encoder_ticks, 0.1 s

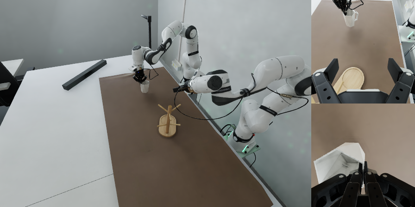R joints 2 7 6 -113 -1 119 -56, 566 -312 127, -3 0 -100, 92 -40 -3, 4. L joints -32 -30 9 -136 -50 121 87, 405 117 336, 6 -78 -62, -100 -8 0, 88. Camera 840 846 953, -25 -70 -67, -94 34 0
2072,2129,2120,758,2034,3404,1406,4,1683,1703,2153,505,1480,3419,3037,88

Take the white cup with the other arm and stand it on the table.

2082,2073,2124,778,2048,3336,1532,0,1683,1703,2153,505,1480,3419,3037,88
